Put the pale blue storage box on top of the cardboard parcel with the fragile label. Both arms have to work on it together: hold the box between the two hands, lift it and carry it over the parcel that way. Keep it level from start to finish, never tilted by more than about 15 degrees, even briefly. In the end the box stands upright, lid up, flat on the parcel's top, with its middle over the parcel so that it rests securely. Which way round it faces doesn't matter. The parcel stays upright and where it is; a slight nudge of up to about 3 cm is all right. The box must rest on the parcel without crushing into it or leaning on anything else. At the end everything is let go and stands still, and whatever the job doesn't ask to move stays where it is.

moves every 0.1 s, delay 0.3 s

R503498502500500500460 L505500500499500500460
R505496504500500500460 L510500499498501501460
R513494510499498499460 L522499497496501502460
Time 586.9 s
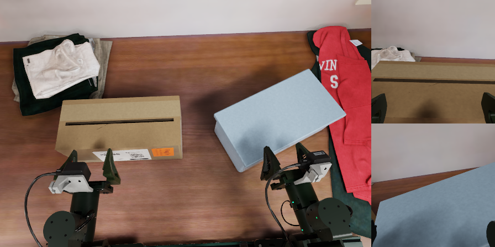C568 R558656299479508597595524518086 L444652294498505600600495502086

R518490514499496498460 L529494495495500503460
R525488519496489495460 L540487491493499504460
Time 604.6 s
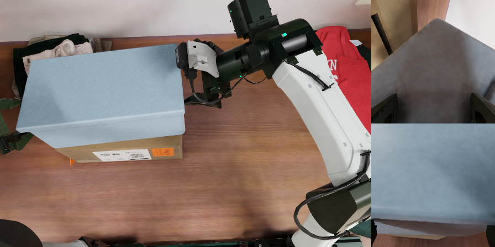C568 R497625323419558500489485598085 L415632311555551566487428568065

R460465448499479521500 L539456513526509486500
R460464448498479520500 L538456513524509486500
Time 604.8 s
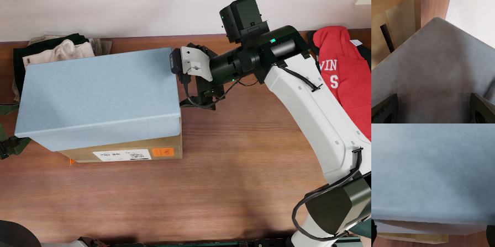C568 R495630324419559499488484598085 L413635310555551567487427567065

R462465450497480519500 L536459512522509487500
R462469454496482518500 L533464513520508488500
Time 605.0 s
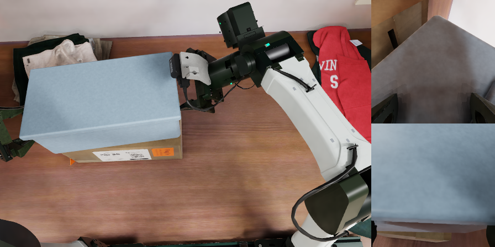C568 R495634324420560499488485598085 L413639309555551566488427567065

R466476459496483516500 L529471513518508490500
R469480464496485515500 L524475513517507491500
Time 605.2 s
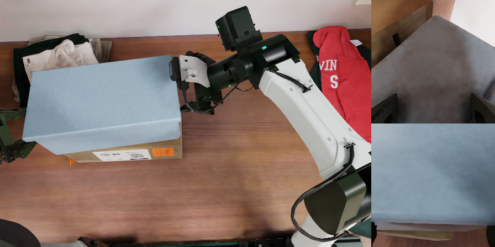C568 R495636324421561499488485598085 L413641309555551566488427567065

R468475463497485516500 L524472513517506491500
R467472462497485517500 L525471512515506490500
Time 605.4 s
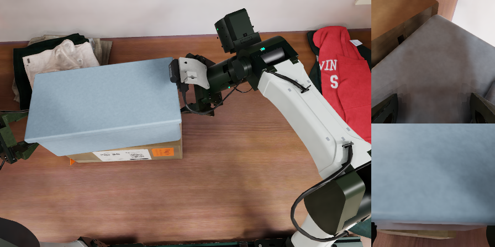C568 R495638324422562499488487598085 L414643309556551565488427568065

R468472461496485517500 L525470511514505491500
R468471461496485516500 L525469510514505491500
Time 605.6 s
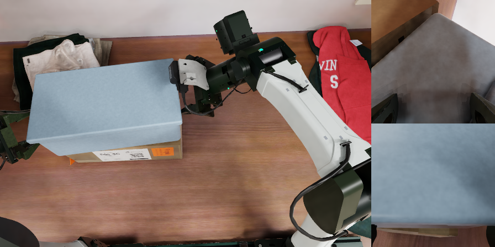C568 R495639324422563499488487598085 L414643310556550566489426566065

R468471460496485516500 L525469510513505491500
R468471461496485516500 L525469510513505491500
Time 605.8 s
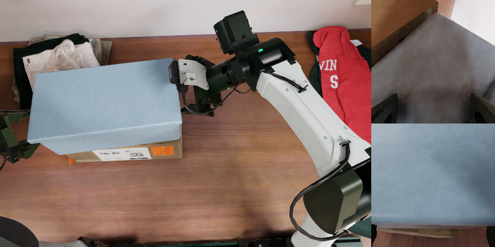C568 R495639324422563499488486598085 L413643310557549566489425566065

R468471461496485516500 L525469510513505491500
R468471461496485516500 L525469510513505491500
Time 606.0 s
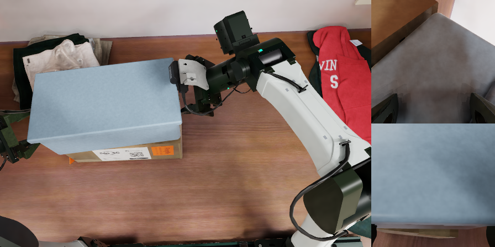C568 R495639324422562499488486598085 L413643310557549566489425565065

R475480468496488513500 L518478508511504493500
R483489475496491509500 L511487507508503495500
R489496481496494506500 L506495505506502497500
R496504487497497503500 L501502503504502499500
R505505491498498501500 L493503502503502499500
R514505495499500499500 L486503500503502499500
R525504497 L474499499503501502500
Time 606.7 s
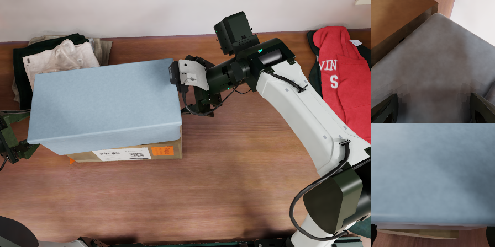C568 R495640324421562498487487598085 L413644310557549566489425565065

R534503498 L465494499505501506500
R531500500 L466490500507501508500
